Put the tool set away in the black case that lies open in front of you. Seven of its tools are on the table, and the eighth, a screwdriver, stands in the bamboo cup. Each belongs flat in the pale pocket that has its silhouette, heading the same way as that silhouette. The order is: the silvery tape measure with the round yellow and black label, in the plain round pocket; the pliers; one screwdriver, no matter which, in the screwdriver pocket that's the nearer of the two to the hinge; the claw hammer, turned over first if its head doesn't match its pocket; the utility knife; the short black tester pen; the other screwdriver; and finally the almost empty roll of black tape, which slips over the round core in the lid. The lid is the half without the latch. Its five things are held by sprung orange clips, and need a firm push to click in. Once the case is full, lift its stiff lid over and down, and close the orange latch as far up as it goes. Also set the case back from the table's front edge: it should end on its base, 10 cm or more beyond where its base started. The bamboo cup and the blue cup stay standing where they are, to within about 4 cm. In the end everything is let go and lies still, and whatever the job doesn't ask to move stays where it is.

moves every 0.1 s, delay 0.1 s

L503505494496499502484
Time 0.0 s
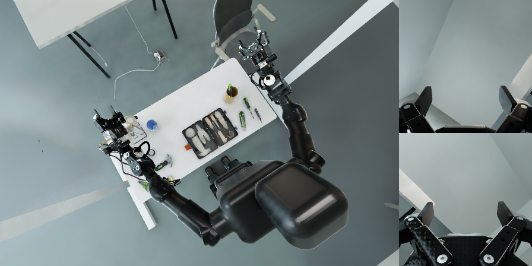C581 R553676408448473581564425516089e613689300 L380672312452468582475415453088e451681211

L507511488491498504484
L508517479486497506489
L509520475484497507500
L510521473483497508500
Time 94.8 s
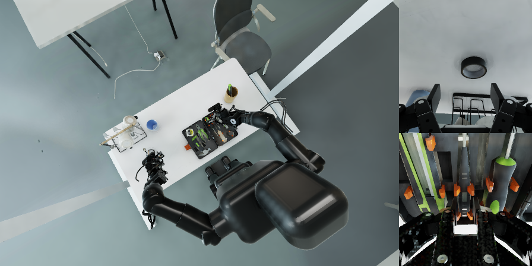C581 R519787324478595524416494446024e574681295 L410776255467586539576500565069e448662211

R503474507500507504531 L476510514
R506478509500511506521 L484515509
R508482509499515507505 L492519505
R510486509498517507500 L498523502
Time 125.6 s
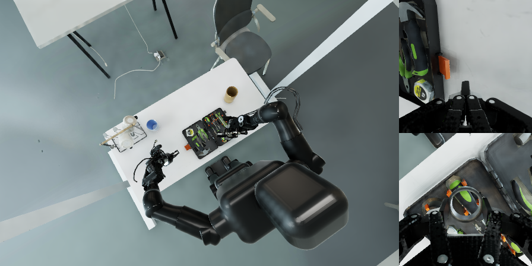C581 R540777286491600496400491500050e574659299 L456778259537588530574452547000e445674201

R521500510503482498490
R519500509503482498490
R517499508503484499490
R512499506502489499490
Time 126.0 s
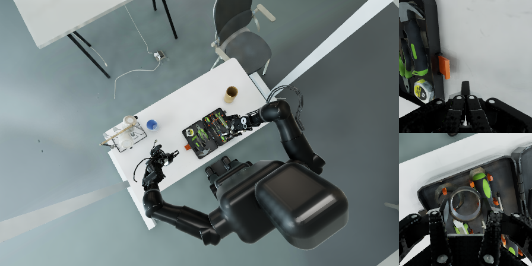C581 R548777290494600499404494473050e575656299 L456778259537588530574452547000e445674201

R510501505501491499490e506501503
R508503504501491499490e506503504
R509503502501493499490
R507503502501494499490
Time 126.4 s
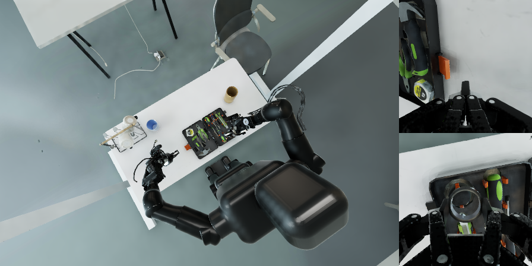C581 R552778291495600500408496461050e576656299 L456778259537588530574452547000e445674201

R505504502501495499490
R503506501500496499490
R502507500500496500490
R502505501501497500490e504507503
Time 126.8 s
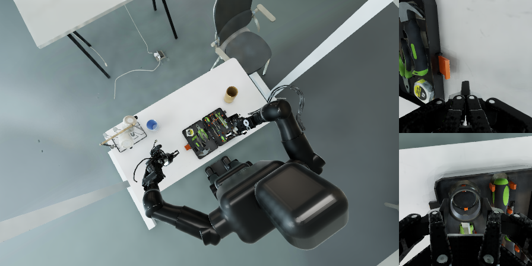C581 R553780292496600501411497454050e576657299 L456778259537588530574452547000e445674201

R501502500e505505503
hold
hold
hold
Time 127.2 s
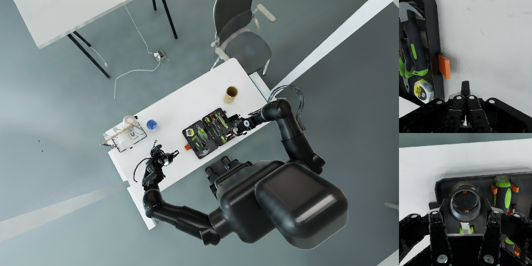C581 R553781292496600502411498454050e577659300 L456778259537588530574452547000e445674201

hold
R500502500
R500505498
R499505499
R499505500
R497503503
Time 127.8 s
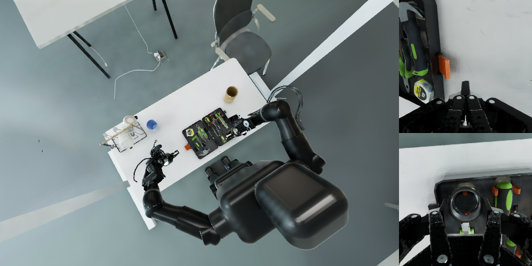C581 R553783292496600502411498454050e576660300 L456778259537588530574452547000e445674201

R497502504
R497501504
R498502502496500498490
R498503501493500496490e502509501
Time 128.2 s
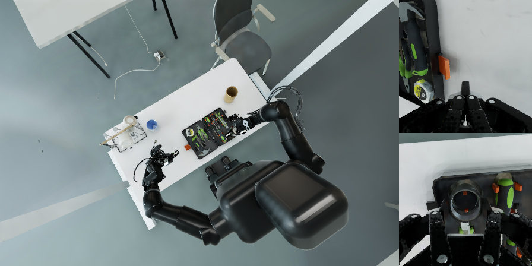C581 R553783293498600498411498454050e576662300 L456778259537588530574452547000e445674201

R497504503491500494490
R499505502489500493490
R498506502491500494490
R499507500493500495490
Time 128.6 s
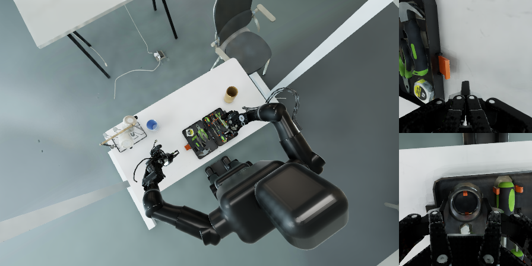C581 R553785294507598484411499454050e576667299 L456778259537588530574452547000e445674201

R499507499497500498490
R499507499
R499506499
R499506500
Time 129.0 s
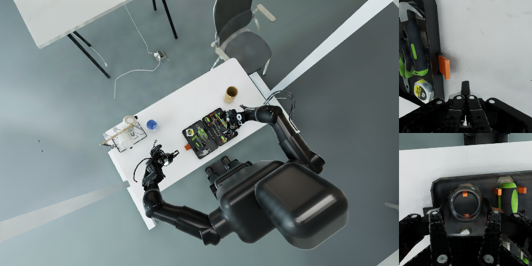C581 R552787293509598482411499454050e574671298 L456778259537588530574452547000e445674201

R500505499
R500504499
R500503500
R500503500
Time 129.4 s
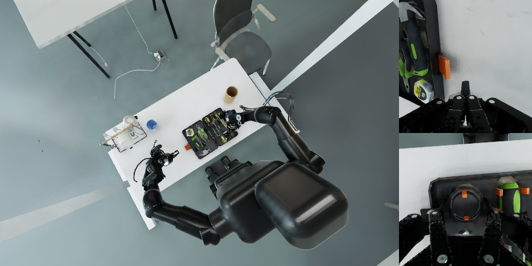C581 R552789293509598482411499454050e574672298 L456778259537588530574452547000e445674201

R500503499
R499503499
R500504499
R500500500
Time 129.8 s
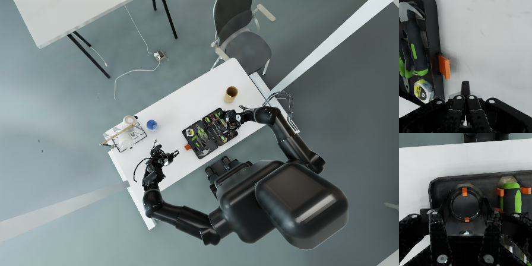C581 R553789293509598481411499454050e574673298 L456778259537588530574452547000e445674201

hold
hold
hold
hold
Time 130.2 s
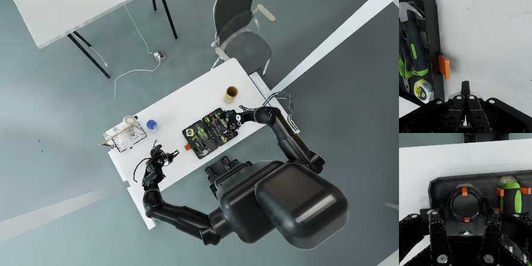C581 R553789293509598481411499454050e574673298 L456778259537588530574452547000e445674201

R500500500500500500514
R500500500500500500508
R500500500500500500505
hold
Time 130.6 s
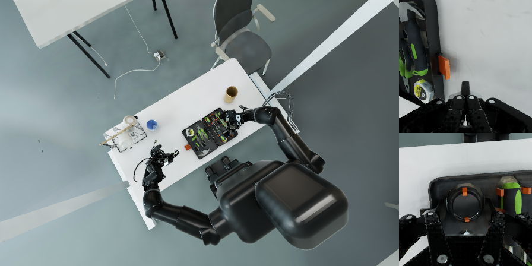C581 R553789294509598481411499454058e574672298 L456778259537588530574452547000e445674201

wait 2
R500491500
R500481500
R500476503500504501486
R501476504500507502486
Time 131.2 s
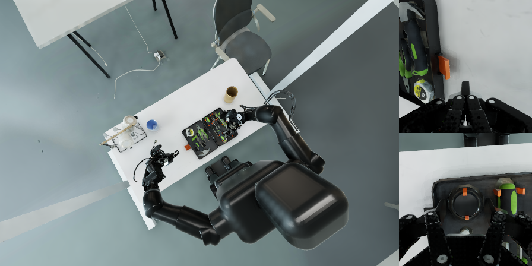C581 R553784293508598481410499456053e576668299 L456778259537588530574452547000e445674201

R504483506500512502491
R505488507500515503500
R508493508499517503500
R507494507499519504500
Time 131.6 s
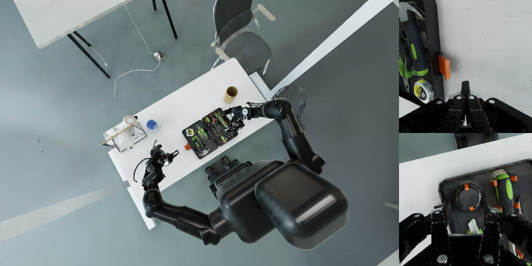C581 R554778295500598479403495474045e582662302 L456778259537588530574452547000e445674201

R507496507498520504500e516492505
R508496507497519503500e515493504
R508495509498518502500
R507495507497519503500
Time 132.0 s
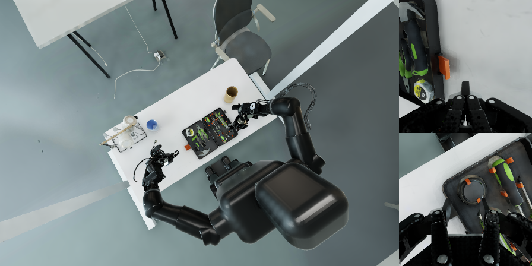C581 R557777298490597478401490503045e589659304 L456778259537588530574452547000e445674201

R508497507496519503500
R508498507495519503500
R508500507495518503500
R508502507494518503500
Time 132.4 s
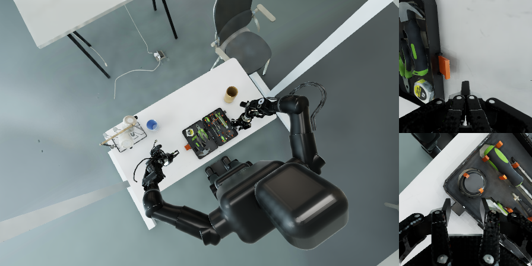C581 R560776300479595475406487530045e598660306 L456778259537588530574452547000e445674201

R508503507494519503500
R508505508494519502500
R508505507493518502500
R508506507492517502500
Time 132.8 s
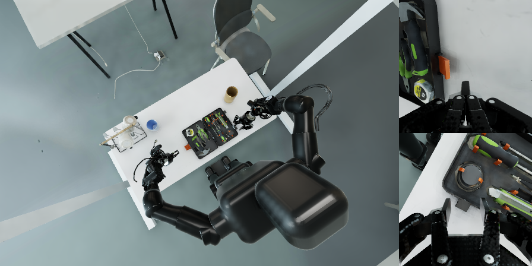C581 R562777302468591473418487556045e605663306 L456778259537588530574452547000e445674201

R509506507492517502500
R509506507493516502500
R506504504495510501500
R505503504495508500500
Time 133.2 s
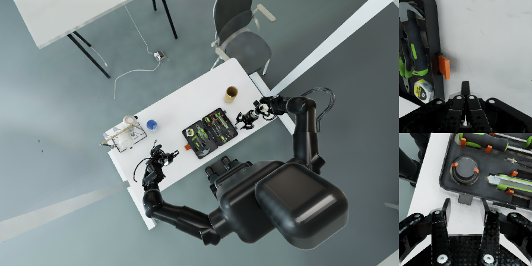C581 R565779304460587472432492572045e610668306 L456778259537588530574452547000e445674201

R504502504494510501500
R506504504495510501500
R506504504495510501500
R505503504494510501500
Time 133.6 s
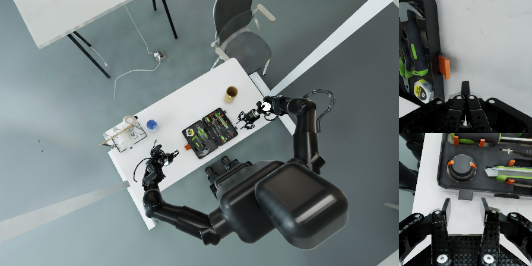C581 R566780306454584471443497582045e612671305 L456778259537588530574452547000e445674201

R504502503496505501500
R502501502e496501500
Re495499501
hold
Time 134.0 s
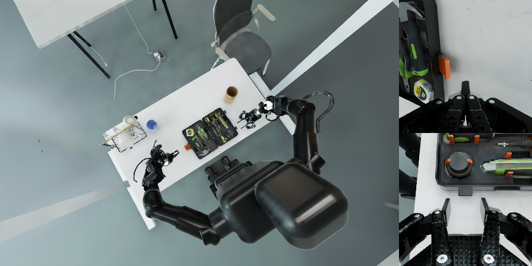C581 R567781306453583470447500585045e613673305 L456778259537588530574452547000e445674201

hold
hold
hold
hold
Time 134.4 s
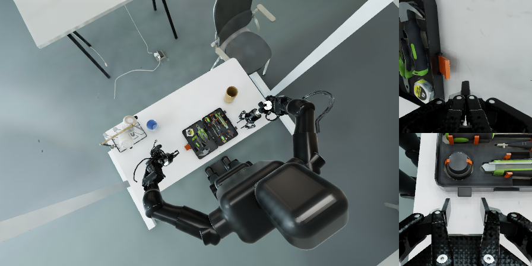C581 R567781307452583470447500585045e612673305 L456778259537588530574452547000e445674201

R498505498
R495509497
R493511494
R493510495
R495509496
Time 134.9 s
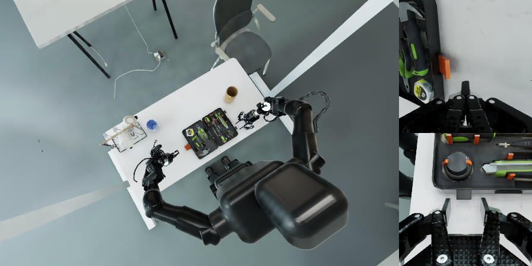C581 R565784305452583470446500584045e610676305 L456778259537588530574452547000e445674201

R496507497
R496507497501501499500
R496507497e491503500
R497506495
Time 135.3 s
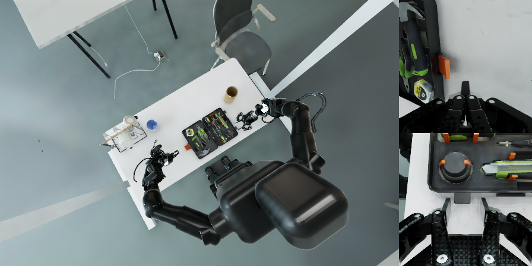C581 R563787305453583472448499585045e608678304 L456778259537588530574452547000e445674201

R496504497
R498502499500500500464
R499502499499500500464
R500501500500500500476
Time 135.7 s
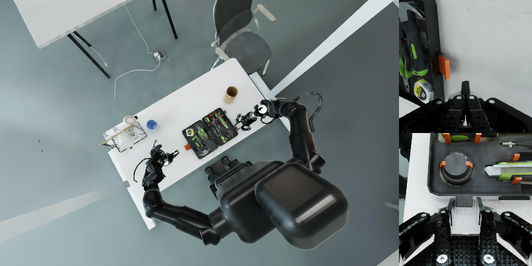C581 R563788304453583471447500585025e607678304 L456778259537588530574452547000e445674201

R499501501500500500485
R499501501500501500485
R499501501500501500485
hold
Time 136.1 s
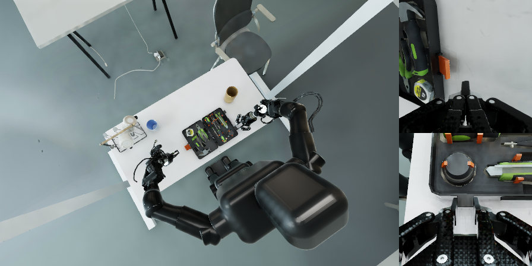C581 R563788304453583470446500584025e607678304 L456778259537588530574452547000e445674201

hold
R499496500
R499491500
R498482500
R497476500500500502490
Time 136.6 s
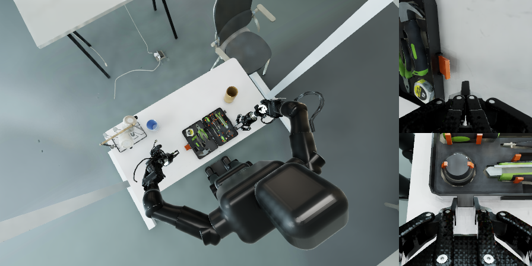C581 R563785303454584471447500585025e607675305 L456778259537588530574452547000e445674201

R495470499
R494467498
R491464497
R489463495499500502490
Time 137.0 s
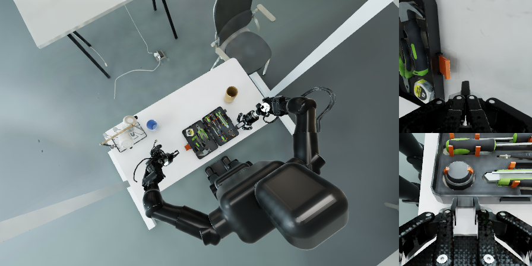C581 R561773302453583471447500585025e610664306 L456778259537588530574452547000e445674201

R485462493
R483462491
R479463489500500503490
R476464487499500503490
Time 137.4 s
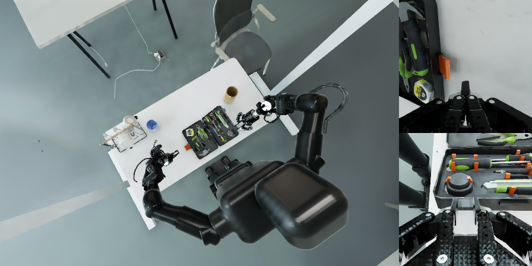C581 R555759298452582470447500585024e612653305 L456778259537588530574452547000e445674201

R473466485
R470468484499500503490
R467471482500499504490
R466474480500499503490e485484496
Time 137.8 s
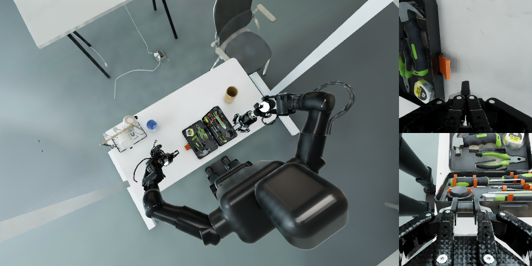C581 R545748293451582469448500585024e611645303 L456778259537588530574452547000e445674201

R465478479499499503490e482487497
R467483479
R477489485
R477493485
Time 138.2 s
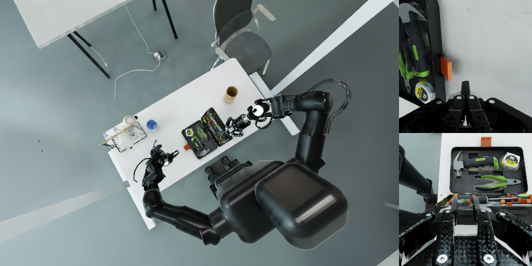C581 R533741286449580468447500585024e605642302 L456778259537588530574452547000e445674201

R472493482500500502490
R478495485
R479499486
R473500482
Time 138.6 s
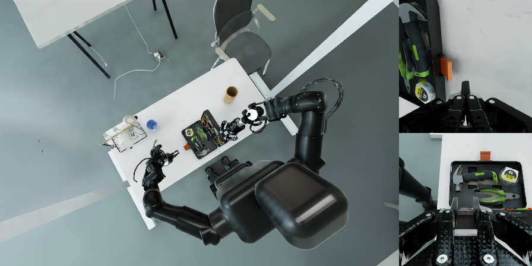C581 R524739280448579468448499585024e599642302 L456778259537588530574452547000e445674201

R479501486499499500490
R480505486e484511501
R474507483
R480507486500500501490
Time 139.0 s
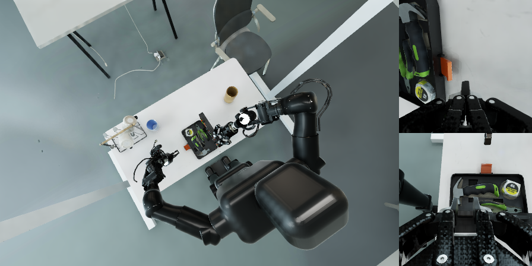C581 R513739273447578467447500585024e591644302 L456778259537588530574452547000e445674201

R481510487
R477513484
R485511489
R486513490
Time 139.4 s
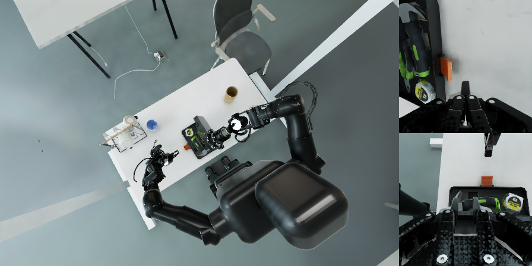C581 R505742268446577467447499585024e582649301 L456778259537588530574452547000e445674201

R482517487499501500490
R483518488e484522497
R487517490
R495512495500500499518
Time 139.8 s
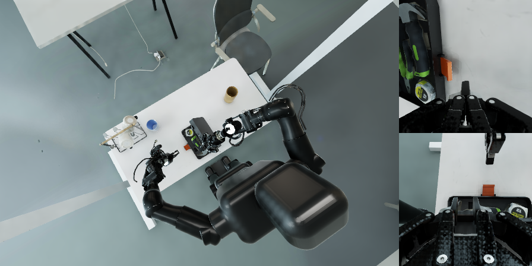C581 R497747263445576466447499585024e577654300 L456778259537588530574452547000e445674201

R501507499501500498518
R502503501500500499514
hold
hold
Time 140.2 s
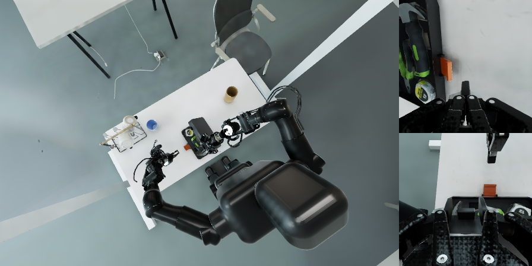C581 R497749263446577467447499585040e576656299 L456778259537588530574452547000e445674201

hold
hold
R508490505
R515479510
R518480516501500500460
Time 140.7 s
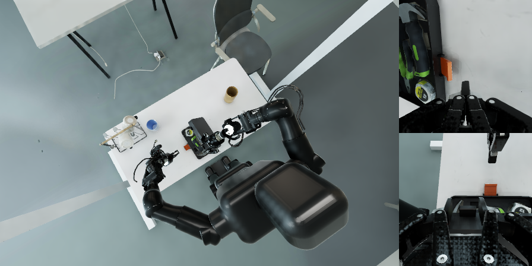C581 R500745264446577466447500585040e579654300 L456778259537588530574452547000e445674201

R519487519501500500460
R516503519500501500472
R512516519500501500491e513514507
R508523513e506521506
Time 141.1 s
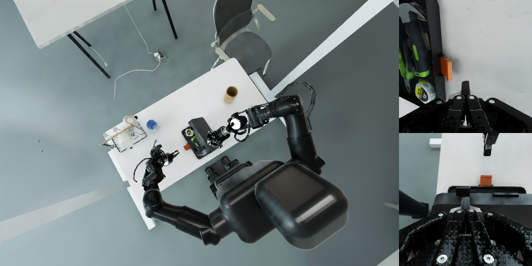C581 R507745271446577467446499584000e585652302 L456778259537588530574452547000e445674201

R503523510
R493523500499500501500
R485523493499500502500
R481523489498500502500
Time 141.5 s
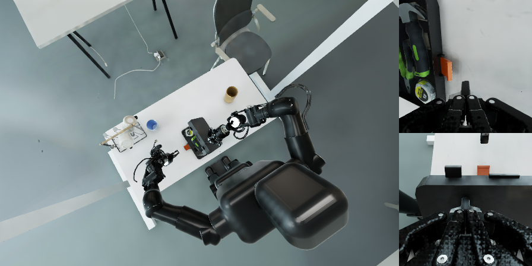C581 R504754273445576467447499585000e583661302 L456778259537588530574452547000e445674201

R481524489498499502500
R483526490498499502500
R485526491498500502500
R492517494
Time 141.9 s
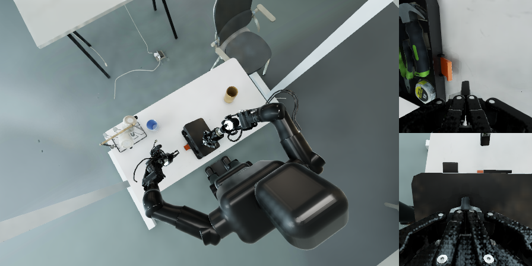C581 R497764270442574465448499585000e578671300 L456778259537588530574452547000e445674201

R495515495499499501500e500521496
R494516498e501523495
R495517498498501501500
R496513498
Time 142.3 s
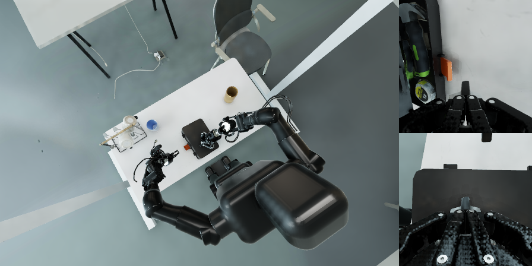C581 R495770270441572464447499585000e577679298 L456778259537588530574452547000e445674201

R497510498
R497508498499500501500
R498508498
R499508499
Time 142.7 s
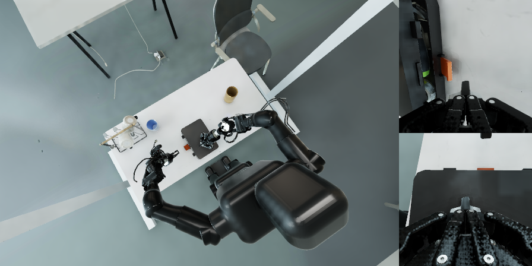C581 R494774270440571464448499585000e576684296 L456778259537588530574452547000e445674201

R498507499500499501500e503513496
R498507499e504513496
R500505499
R500501498
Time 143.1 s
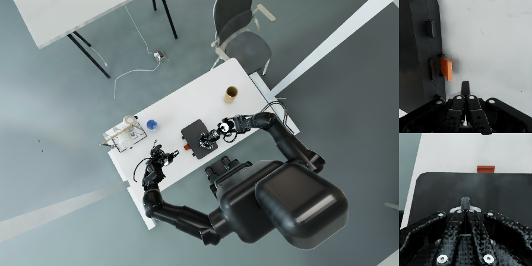C581 R494777270440571463447499585000e577687295 L456778259537588530574452547000e445674201

hold
hold
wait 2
R504493503 L504509504
R508485506 L508518507
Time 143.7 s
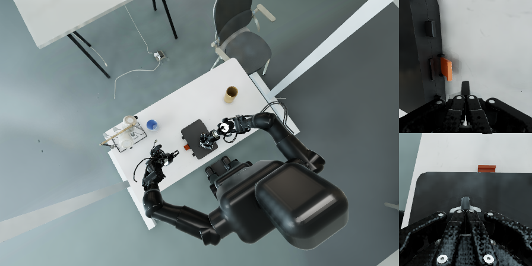C581 R494775269440571462446499584000e578685296 L455779259537588530574453547000e446676202

R515480514500501499540 L515525510
R521477518501501498540 L516527511
R514485514501501499540 L513518507
R515487515502501498531 L512510506
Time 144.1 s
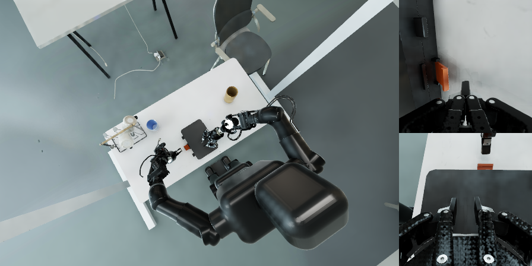C581 R500768274441572464447499585041e584678301 L461788263537588529574453547000e449683206

R522485517502500496519 L510507508
R522485521503500496509 L511507507
R523486521503501496500e521483508 L509502505
R526485521503501496500e523482507 L507497505
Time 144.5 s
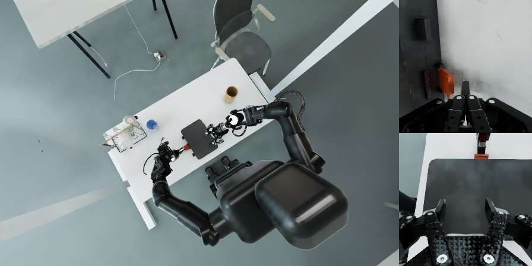C581 R509763280446577466446500584059e590670304 L464791265537588529574453547000e451685208

R525485522503501496500 L507494506
R526486522504500495500 L507491507
R526485523504500495500 L507491506
R525485523503501495500 L504491506
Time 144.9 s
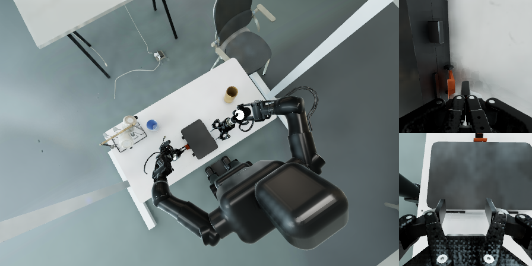C581 R520757288451582469447500584059e597662306 L467788266538588529574453547000e450683208

R524486521503501496500 L505492506
R522488518503501496500 L505494506
R518490516503501496500 L505495505
R514491513502500497500 L504496505
